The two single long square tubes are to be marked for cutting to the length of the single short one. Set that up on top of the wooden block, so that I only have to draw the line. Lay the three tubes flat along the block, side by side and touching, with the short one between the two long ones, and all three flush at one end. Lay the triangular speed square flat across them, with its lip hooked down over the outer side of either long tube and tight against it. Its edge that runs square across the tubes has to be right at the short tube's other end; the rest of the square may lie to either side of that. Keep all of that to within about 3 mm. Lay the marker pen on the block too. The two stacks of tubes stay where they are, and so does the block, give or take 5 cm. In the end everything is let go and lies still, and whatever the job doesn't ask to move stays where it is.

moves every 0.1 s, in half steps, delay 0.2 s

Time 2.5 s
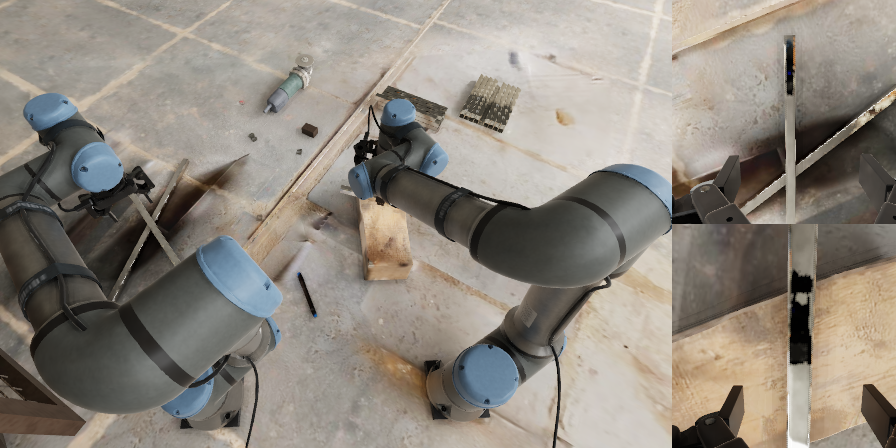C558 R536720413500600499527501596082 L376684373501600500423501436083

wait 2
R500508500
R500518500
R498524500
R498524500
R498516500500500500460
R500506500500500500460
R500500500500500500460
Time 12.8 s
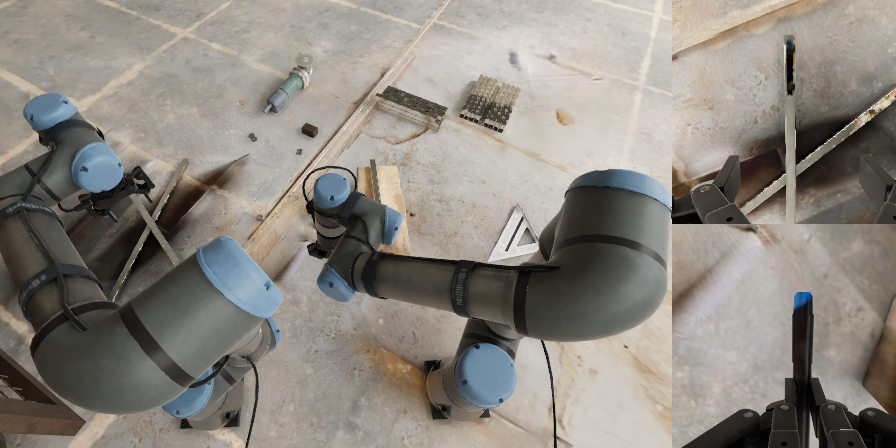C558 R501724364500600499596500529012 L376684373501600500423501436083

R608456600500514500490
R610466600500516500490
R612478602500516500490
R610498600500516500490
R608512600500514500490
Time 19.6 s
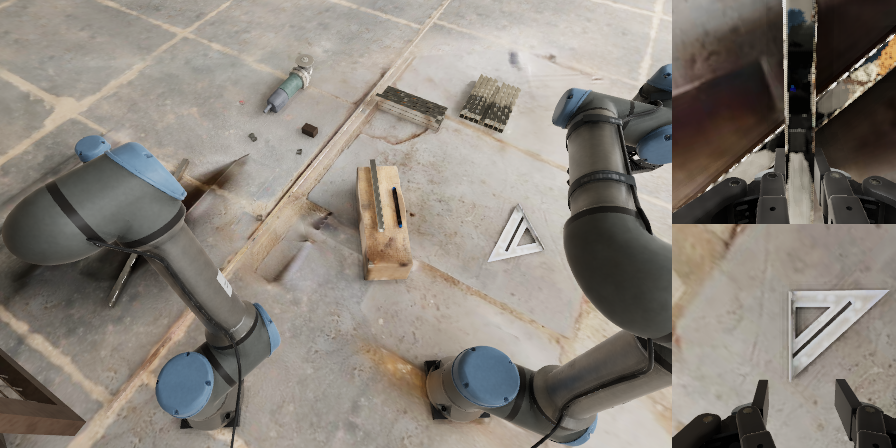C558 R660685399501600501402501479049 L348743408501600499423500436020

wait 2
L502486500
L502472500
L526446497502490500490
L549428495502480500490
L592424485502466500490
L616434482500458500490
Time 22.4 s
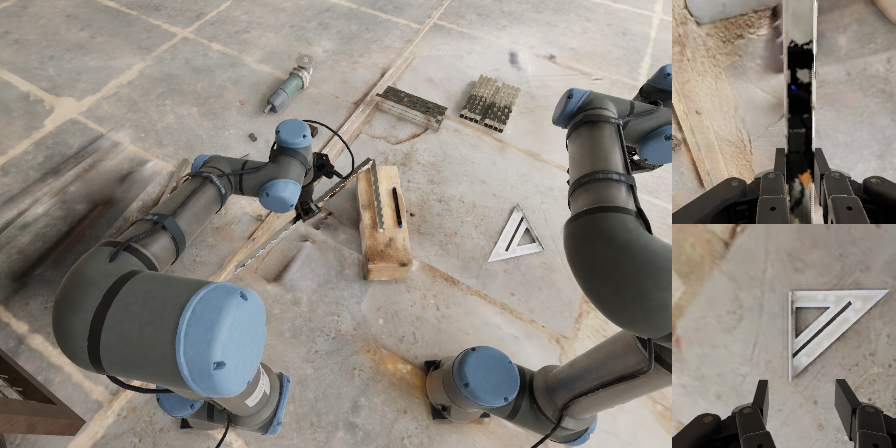C558 R660685399501600501402501479049 L478712389500600500573500431020

L649498477500446500490
L649500477500446500490
L651500477500444500490
L649500477500444500490
L631508479500450500490
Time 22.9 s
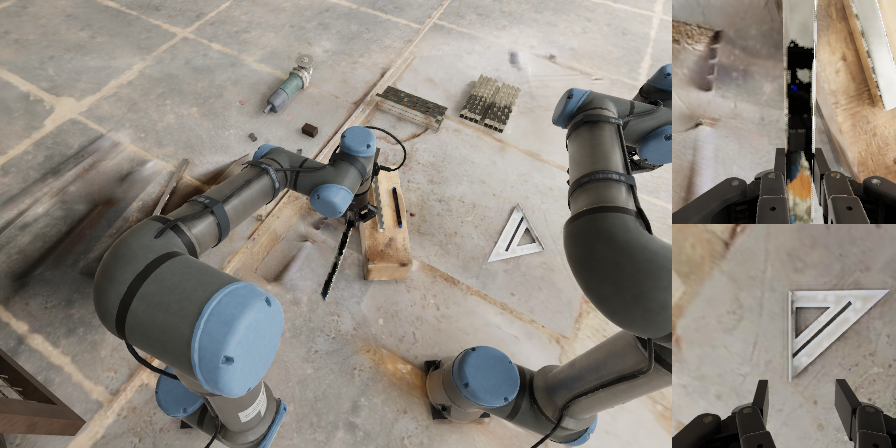C558 R660685399501600501402501479049 L515712383500600500596500473020

L613518481500458500490
L569526489500474500490
L539526494500486500490
L510516499
L504508498
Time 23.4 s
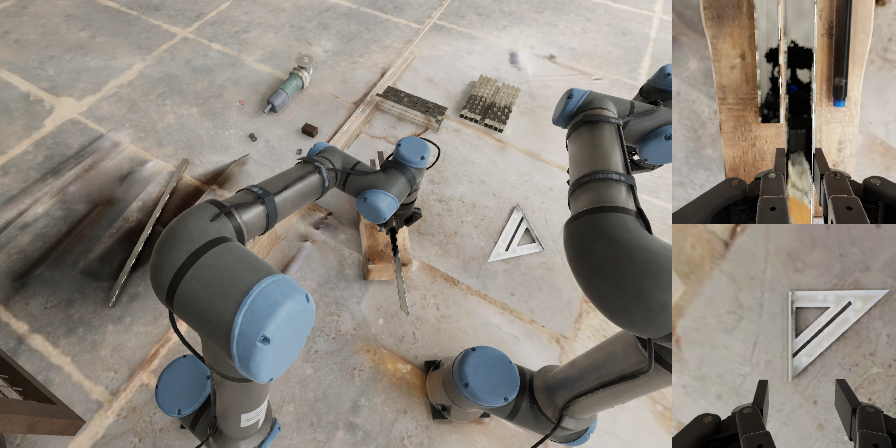C558 R660685399501600501402501479049 L540715379500600500600500506020

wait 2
L502504498
L502508496
L501520494
L499530492
L497534494
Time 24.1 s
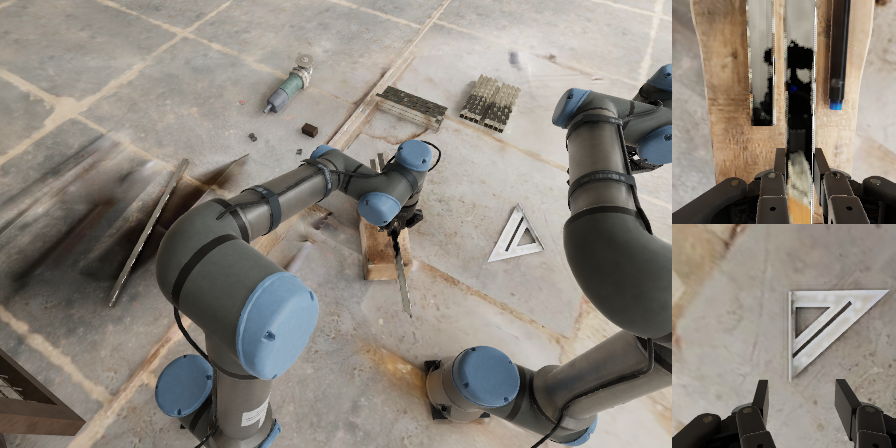C558 R660685399501600501402501479049 L541717379500600500600500507020

L496532496
L496522498
L496516500
L498506500
L498504498
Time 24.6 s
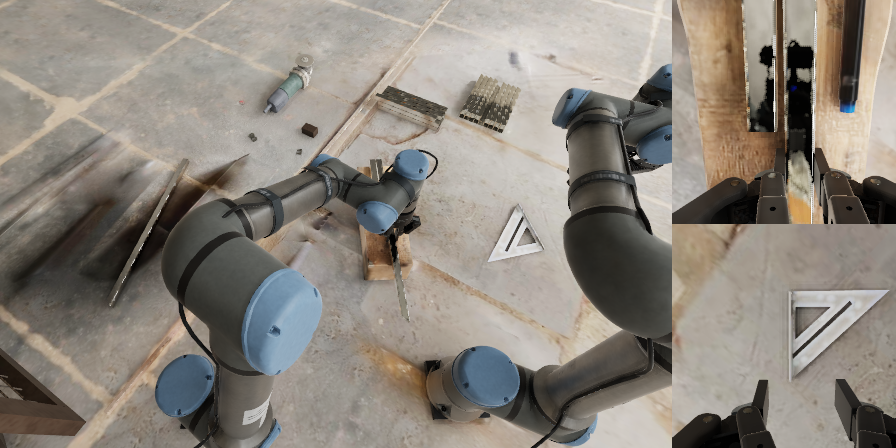C558 R660685399501600501402501479049 L541723378500600500600500507020

L498502498500502500514
L498502498500502500505
L498502498500502500505
hold
hold
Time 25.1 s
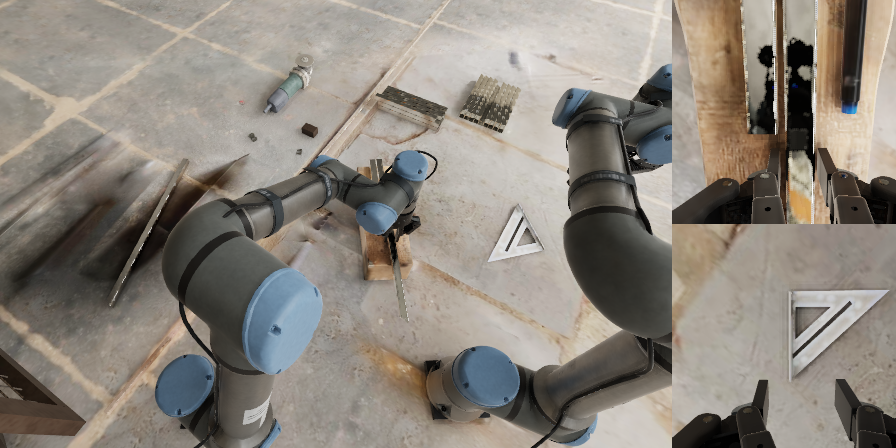C558 R660685399501600501402501479049 L541724378500600500600500506027

hold
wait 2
L500484500
L500472500
L484450502
L465440506
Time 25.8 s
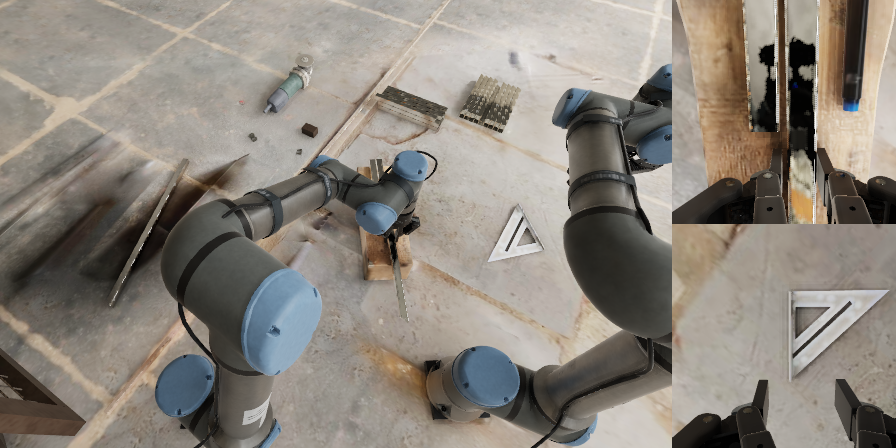C558 R660685399501600501402501479049 L541723378500600500600500506025

L420452512502502500505
L386474514500504500505
L355498517500506500509
L349504519
L345512518500506500508
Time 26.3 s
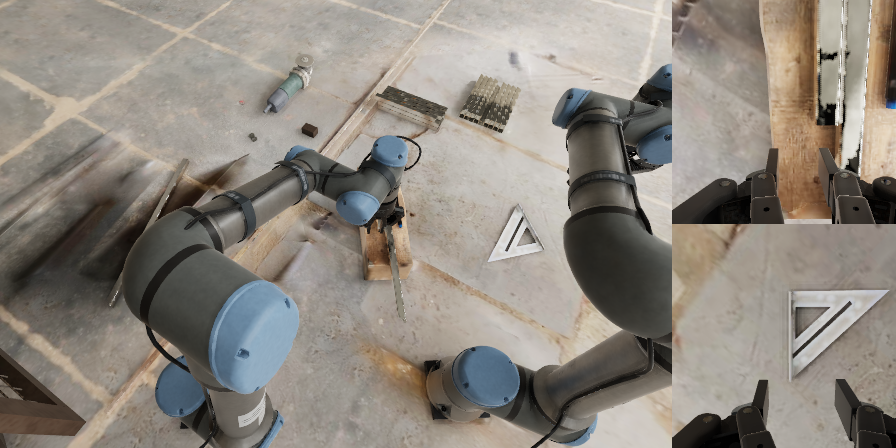C558 R660685399501600501402501479049 L525714380500600500600500504030

L345512518
L345514518500506500508
L345514518500506500505
L345514518500506500508
L345514518500506500505
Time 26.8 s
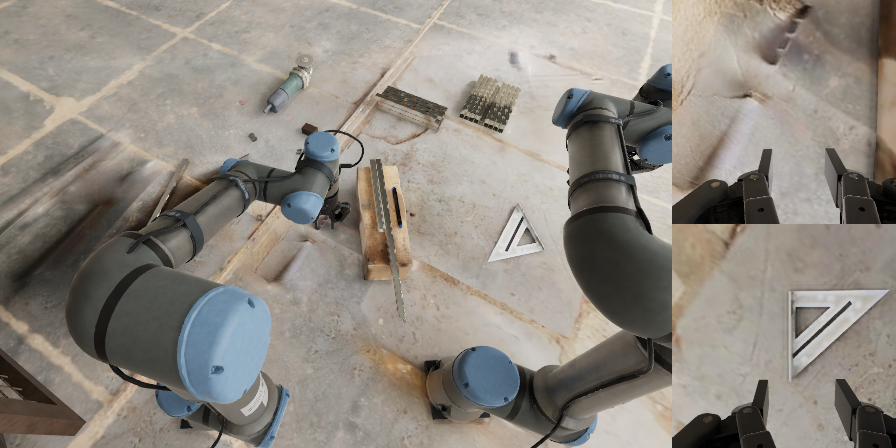C558 R660685399501600501402501479049 L493716384500600500600500501039

L345514518500504500508
L345516518500506500500
L345516518500506500508
L345514518500506500505
L345514518500504500508
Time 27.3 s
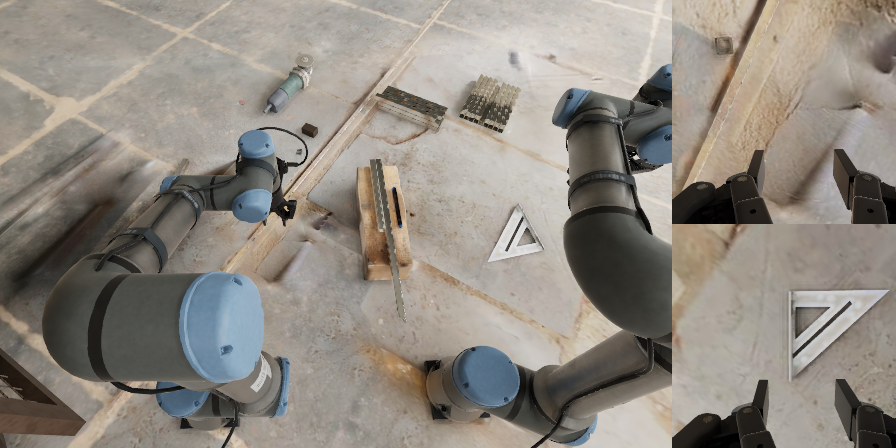C558 R660685399501600501402501479049 L454720388500600500600500495051

L345514518500504500505
L346518516500506500508
L344516516500506500500
L343514520500506500508
L343514520500506500505
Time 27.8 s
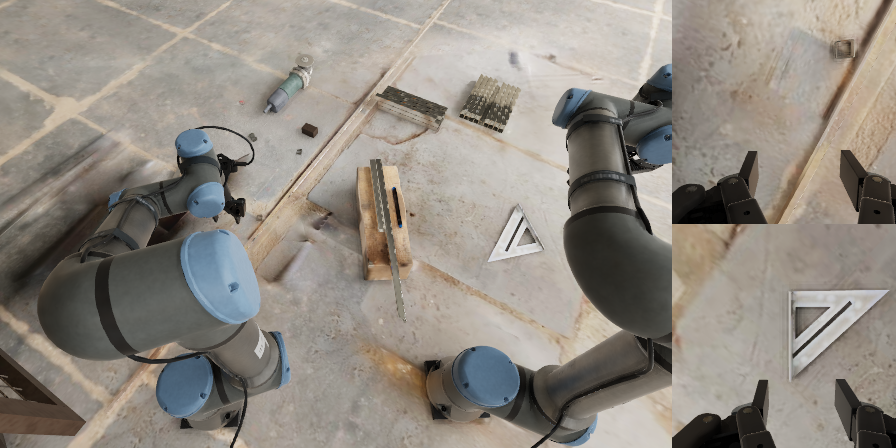C558 R660685399501600501402501479049 L418723392500600500600500491061

L345516520500506500508
L345516518
L345522520500504500508
L347528518500506500500
L357544517500506500507
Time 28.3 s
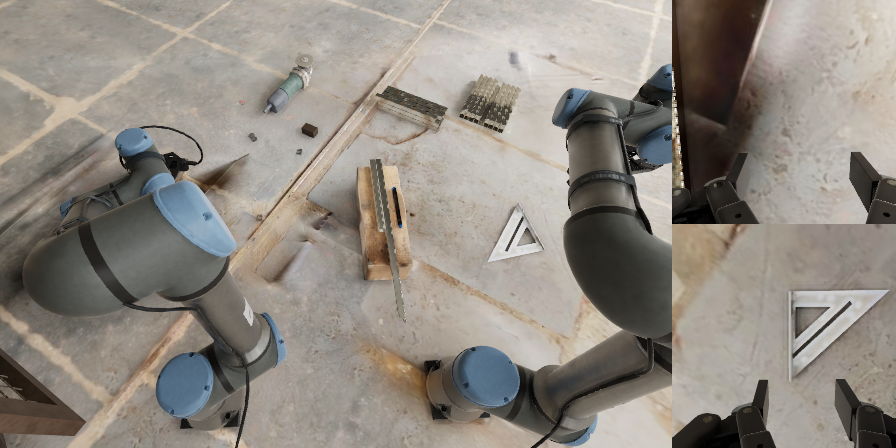C558 R660685399501600501402501479049 L383726396500600500599500487072

L368554516500506500500
L408566513
L439570508
L476556503
L490540501
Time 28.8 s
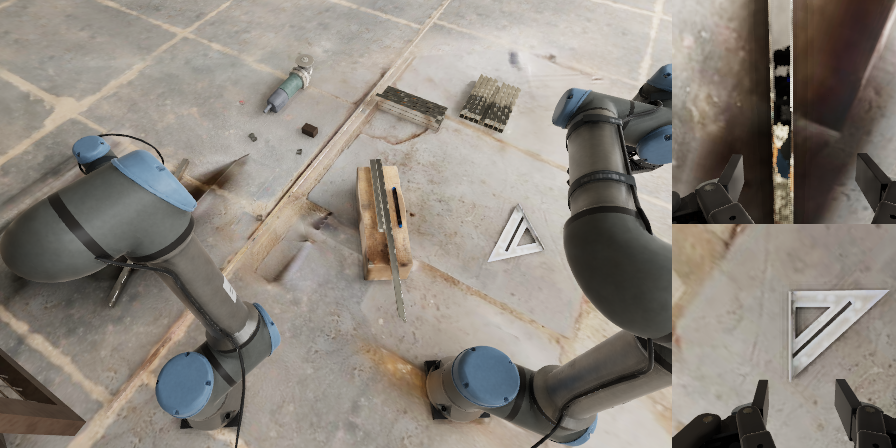C558 R660685399501600501402501479049 L355736399500600501599500483079

L500518500
L502510498
hold
hold
hold
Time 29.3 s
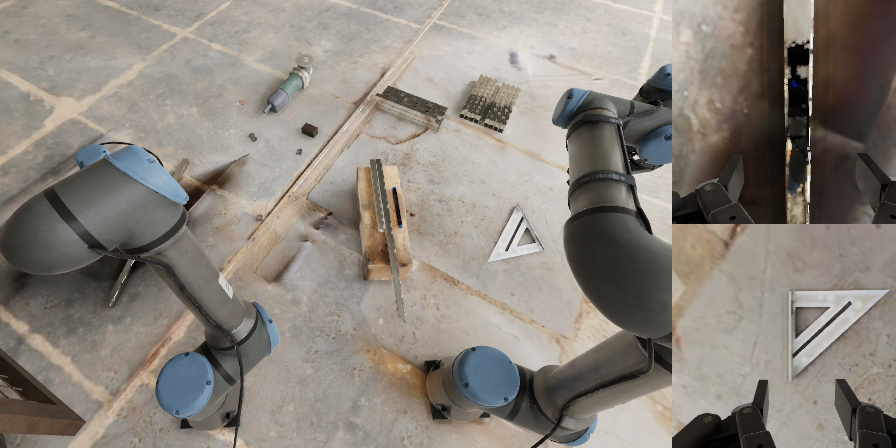C558 R660685399501600501402501479049 L352743400500600501599501483079

hold
L500510500
L500520502
L500526502
L500524502
L500514500500500500460
L500506500500500500460
L500500500500500500460
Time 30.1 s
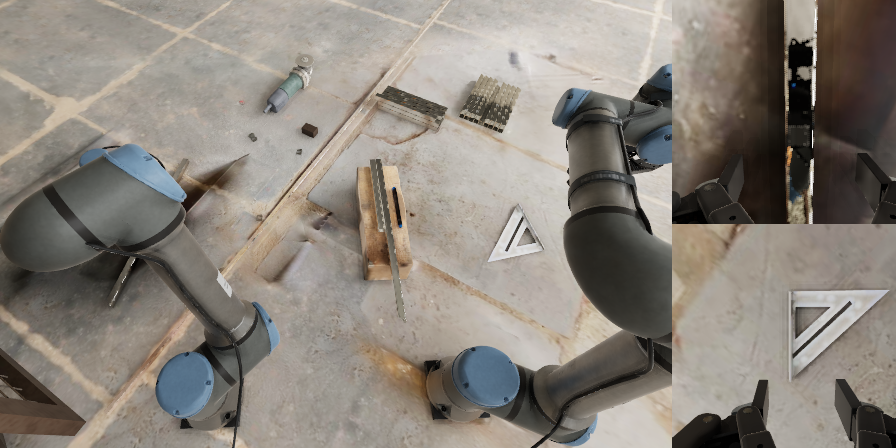C558 R660685399501600501402501479049 L352748400500600501599500483078

L500500500500500500460
L500500500500500500460
L500498500500500500466
L500498500500500500480
L500500500500500500480
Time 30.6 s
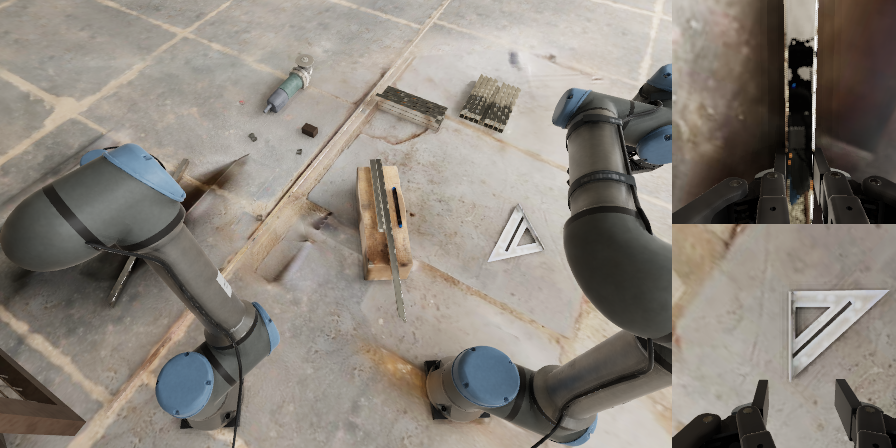C558 R660685399501600501402501479049 L352748400500600501599500483020

L500500500500500500480
hold
L502486500
L502472500
L522440498
L540418498
L577406492500496500490
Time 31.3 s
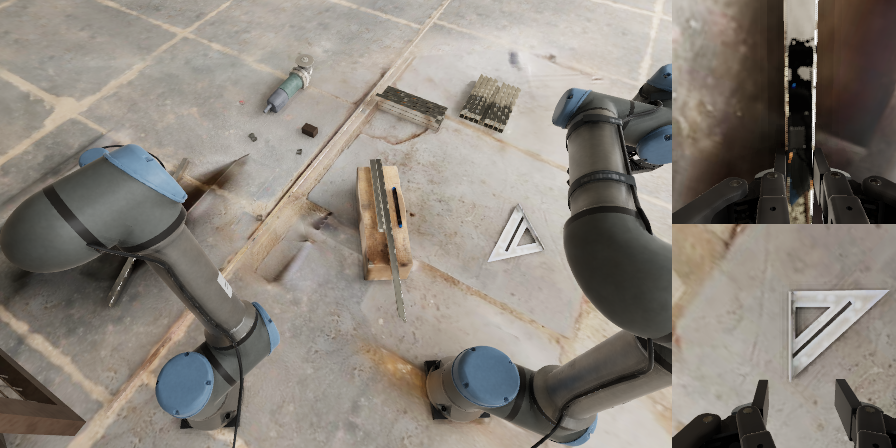C558 R660685399501600501402501479049 L353745400500600500599500483020

L600410486
L624428483500494500490
L632446484
L645470483500494500490
L647478481500494500490
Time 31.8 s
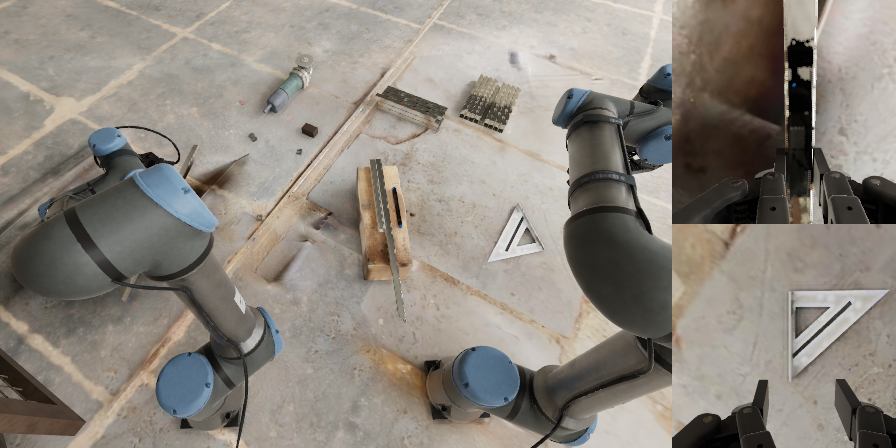C558 R660685399501600501402501479049 L373727397500600500599500485020

L649486479500492500490
L649486481502494500490
L649484481500494500490
L649484481500494500490
L649484481500494500490
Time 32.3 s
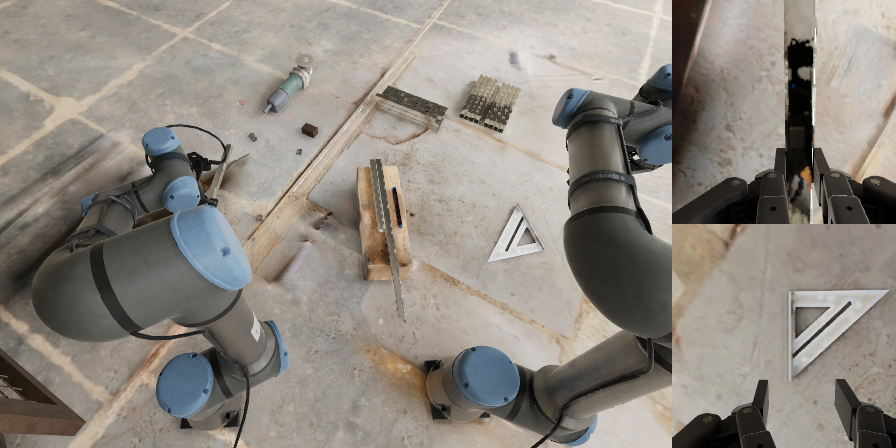C558 R660685399501600501402501479049 L407723393500600500600500490020

L649486481502494500490
L649486479500494500490
L649486479500494500490
L649484481500494500490
L649482483502494502490
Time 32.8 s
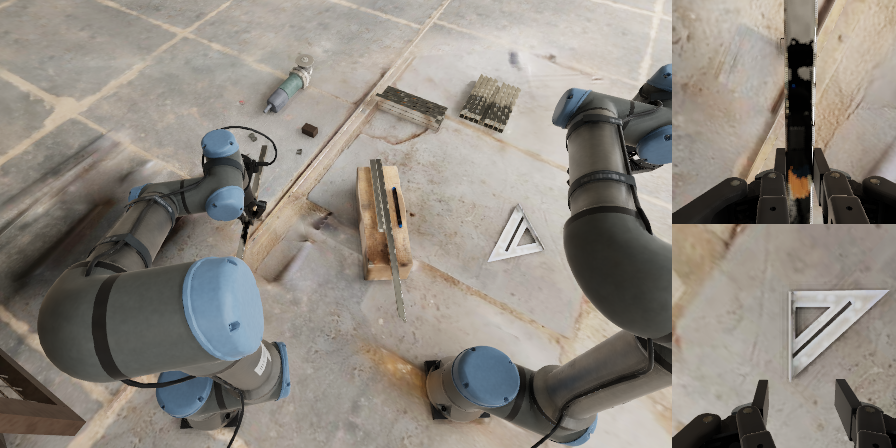C558 R660685399501600501402501479049 L438720389500600500600500494020

L649484483500494502490
L649486481500494500490
L649486483
L649484481500494500490
L649484483500494500490
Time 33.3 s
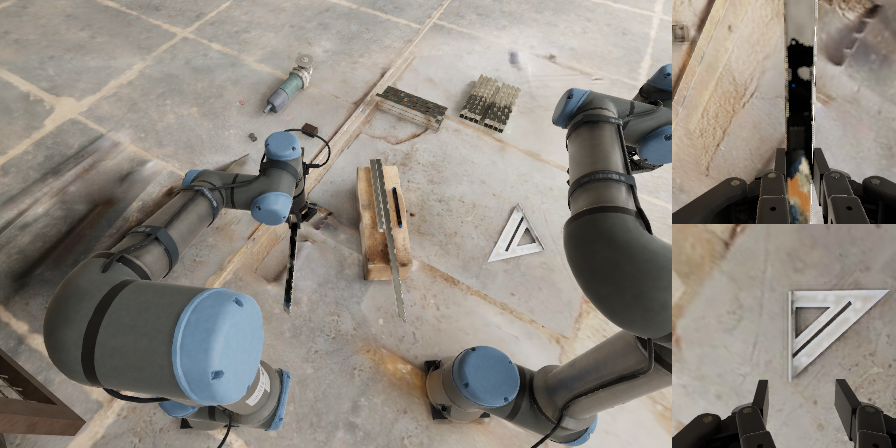C558 R660685399501600501402501479049 L475716384500600500600500500020

L649486483500492500490
L649486483502494500490
L651486481500494500490
L632496484
L614508486500496500490
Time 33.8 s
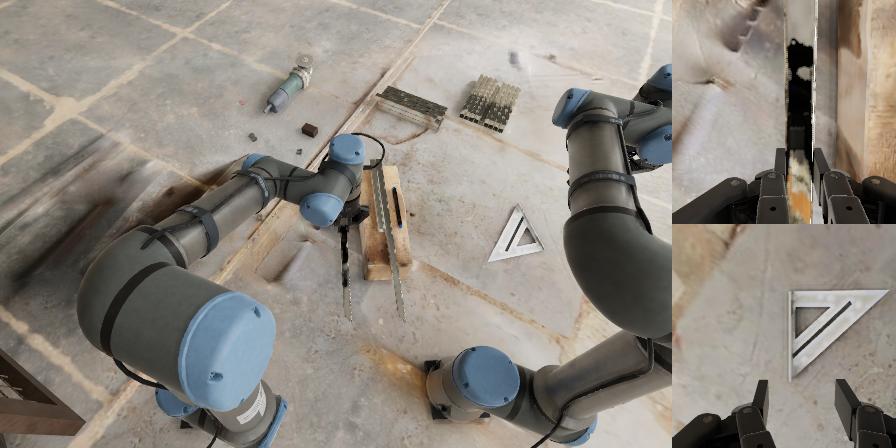C558 R660685399501600501402501479049 L510713380500600500600500504020

L569518491
L538520498
L510512501
L504506500
hold
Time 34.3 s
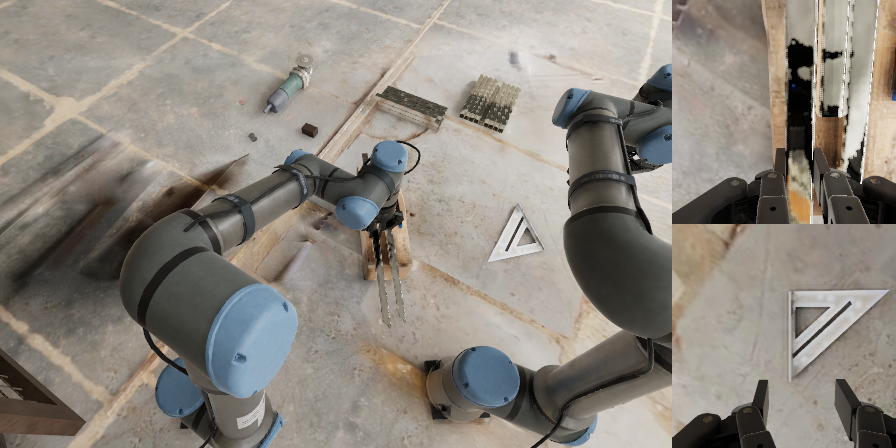C558 R660685399501600501402501479049 L528716377500600500600500506020

hold
L500504500
L498508500
L498520502500498500490
L496530502
L500534502
L502530500
